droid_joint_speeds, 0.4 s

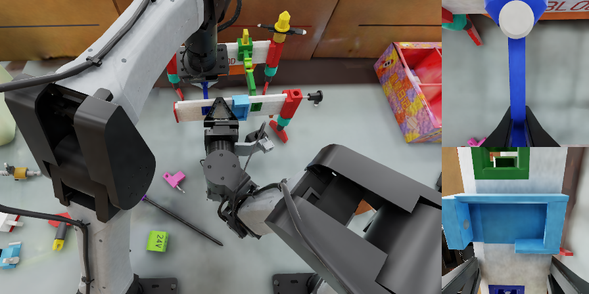R joints 46 107 29 78 46 92, 364 0 145, 100 0 0, 0 2 -100, 62. L joints -22 127 127 -78 -6 -26, 442 35 153, 21 2 -98, 7 -100 0, 10. Camera 80 6 553, 43 -1 -90, -3 -100 0

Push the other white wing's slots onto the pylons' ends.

[-0.02, -0.02, 0.03, -0.07, -0.02, 0.04, 0.78, 0.00, 0.00, 0.00, 0.00, 0.00, 0.00, 1.00]
